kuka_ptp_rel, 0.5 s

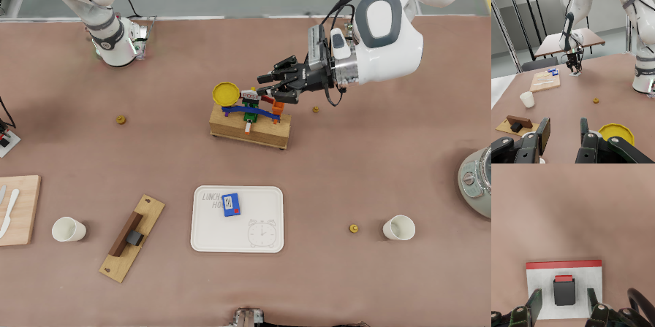R joints -22 26 -20 -126 18 150 71, 406 -907 25, 1 0 -100, -82 57 0, 51. L joints -35 -7 -2 -130 -92 131 128, 412 45 387, 0 -94 -34, -99 5 -16, 34. Camera 852 20 1050, -33 -2 -94, -1 100 -2

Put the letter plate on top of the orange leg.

R: PTP_REL {A1 -0.12, A2 0.02, A3 0.08, A4 0.02, A5 -0.08, A6 0.02, A7 0.01}
R: GRIP(51.3)
L: PTP_REL {A1 -0.02, A2 0.27, A3 0.04, A4 0.25, A5 0.06, A6 0.06, A7 0.01}
L: GRIP(34.4)
